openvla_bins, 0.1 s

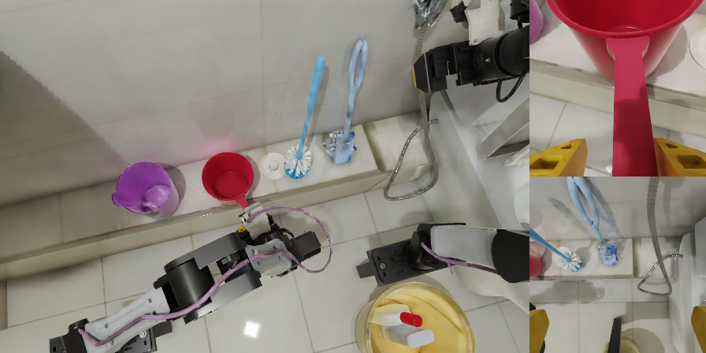R 312 -180 612, -13 -14 98, 97 -22 9, 94. L -34 128 974, -38 -38 84, 87 -45 19, 42. Camera 1078, 0 -31 -95

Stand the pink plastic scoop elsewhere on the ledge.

128 128 128 128 128 128 255 128 128 128 128 128 128 0
